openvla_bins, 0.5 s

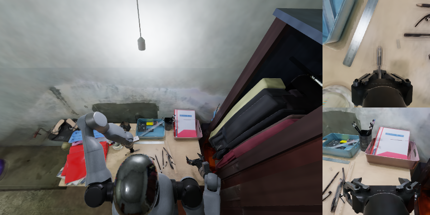R 260 402 1086, -22 -25 94, 97 -18 18, 102. L -272 424 1214, -1 62 78, 42 71 -56, 8. Camera 1238, 2 -62 -79

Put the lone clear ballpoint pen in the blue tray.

128 128 128 128 128 128 255 158 78 118 128 145 149 0
